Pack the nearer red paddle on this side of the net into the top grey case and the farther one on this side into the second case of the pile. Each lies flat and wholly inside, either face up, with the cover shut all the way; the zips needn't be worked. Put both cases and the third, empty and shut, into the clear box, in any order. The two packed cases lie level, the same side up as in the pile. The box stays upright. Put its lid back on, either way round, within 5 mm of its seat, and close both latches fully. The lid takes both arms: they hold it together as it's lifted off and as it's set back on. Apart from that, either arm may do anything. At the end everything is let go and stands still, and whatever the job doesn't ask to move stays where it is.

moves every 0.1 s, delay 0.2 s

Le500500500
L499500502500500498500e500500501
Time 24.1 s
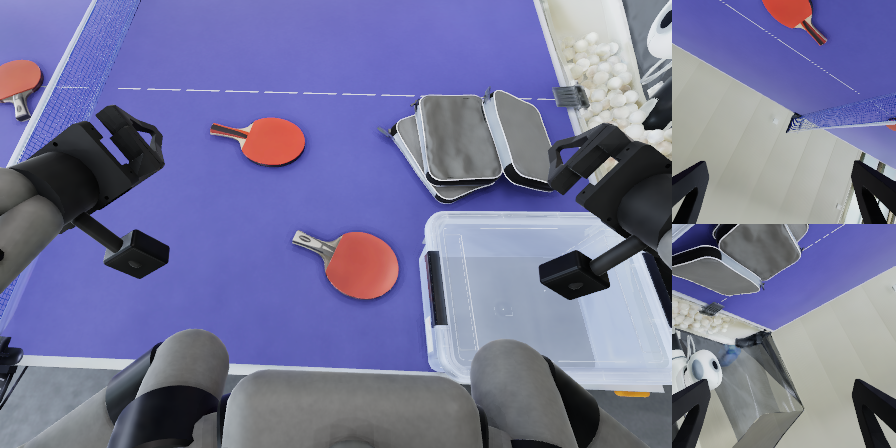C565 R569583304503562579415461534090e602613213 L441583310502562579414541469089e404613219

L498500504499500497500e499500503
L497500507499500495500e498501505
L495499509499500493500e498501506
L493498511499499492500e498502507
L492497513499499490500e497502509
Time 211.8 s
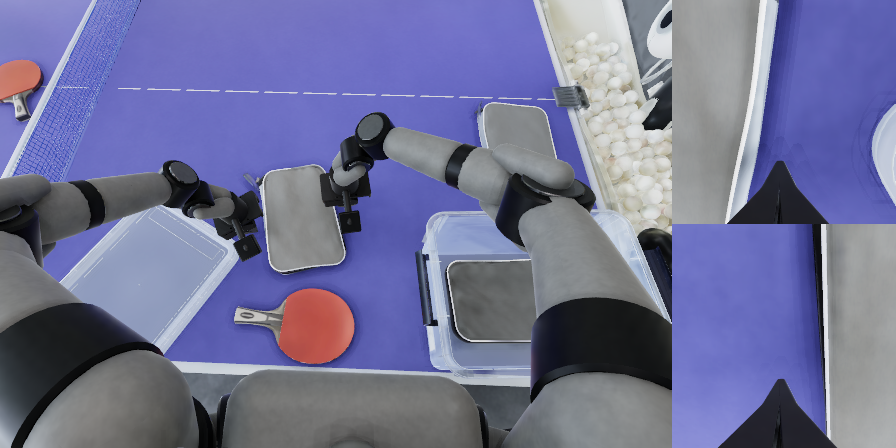C565 R507685345509600503401510490000e560592296 L454691332523597505411523460000e417578279

R488523495 L508497508
R481509491 L515497509
R483499497 L513497507
R488498499 L507498504
R490496499 L506497503
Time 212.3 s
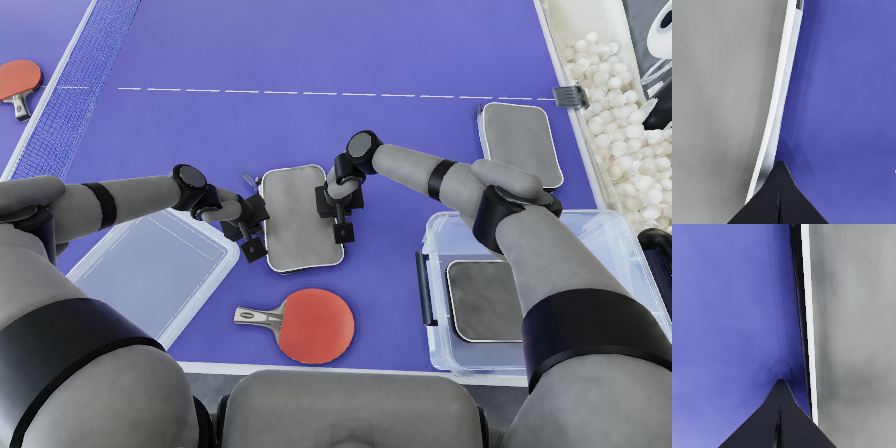C565 R503694344510599502401510489000e555599296 L456693333523597505411523461000e418580280

R491495499 L506497503
R491492498 L506497503
R491490498 L506497503
R490486498499500507500 L506497503
R490483498498500511500 L505497502
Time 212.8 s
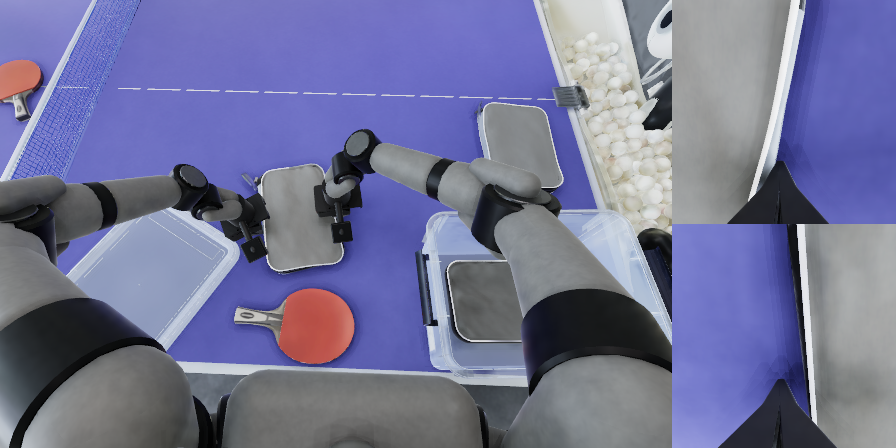C565 R503693344510599502401511489000e556598296 L456693333523597505411523461000e418580280

R490481498496500518500 L505498501
R489480497494499521500e521501496 L504499500
R490482496494500522500e520505495 L504499500
R491485495494500521500
R490485492494499521500
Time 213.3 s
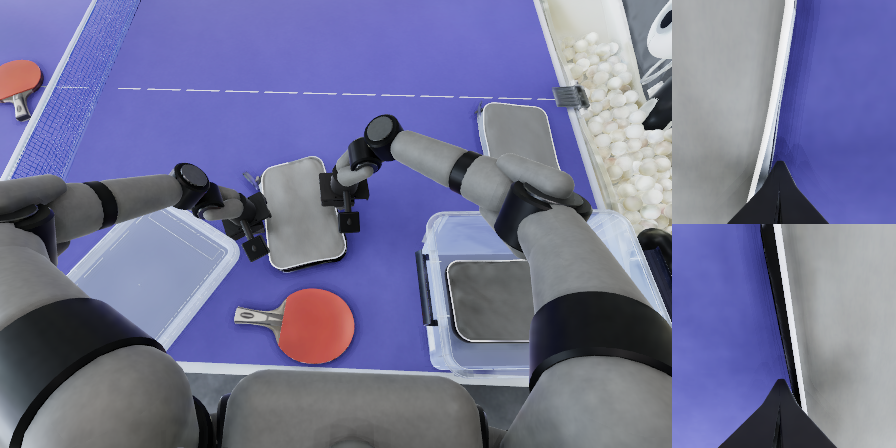C565 R502684345488599498401488490000e562596295 L457692334523597505411524461000e418580281

R488482495494499521500
R486481495494499521500
R486482494494500521500
R485483493494500519500
R483483491495499517500
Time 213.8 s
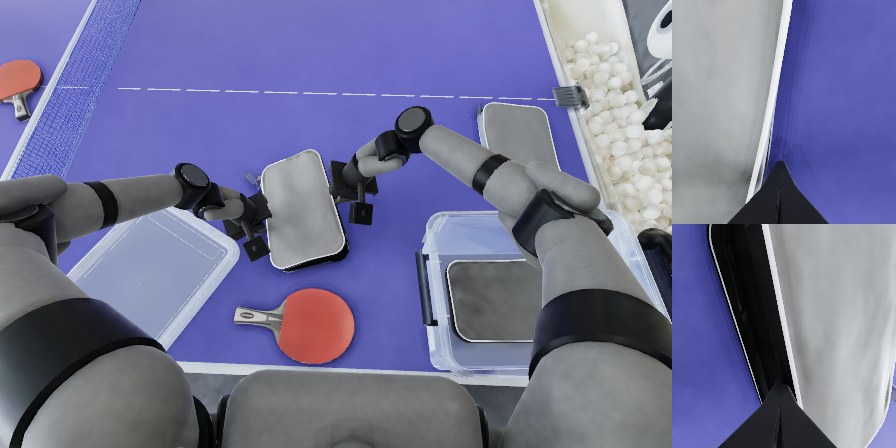C565 R499676344456589490411455492000e568598293 L458692334524597505411524461000e418580281

R475479491499499504500 L494499499
R472476490502499492500 L487498497
R479479496503499493500 L486499497
R478477499504500494500 L478498495
R478481495504501489500 L471497492
